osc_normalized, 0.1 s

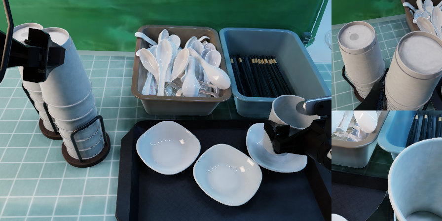R 363 -212 114, 87 21 -44, 23 -97 -1, 78. L 312 223 314, 79 -19 -59, -24 -97 0, 95. Camera 13 39 526, 67 -1 -74, 0 -100 2

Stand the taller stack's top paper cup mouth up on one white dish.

[0.000, -0.001, -0.050, -0.005, 0.001, 0.000, -0.54, 0.000, 0.000, 0.000, 0.000, 0.000, 0.000, -0.91]
